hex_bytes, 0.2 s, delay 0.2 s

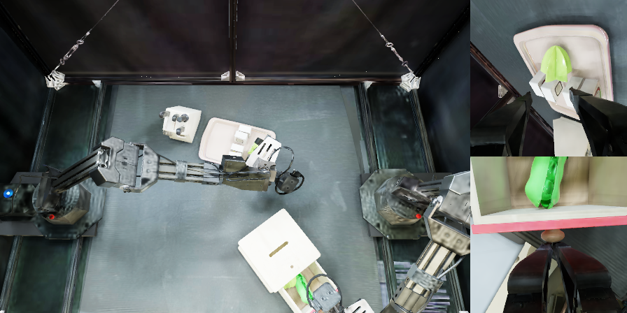R 235 960 -39, -17 95 25, 80 -1 60, 0. L 67 939 403, 2 77 64, -50 56 -66, 42. Camera 1016, 1 93 37, 100 -1 0

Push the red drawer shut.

8E480484D8048007F5FFF800800800800800800485
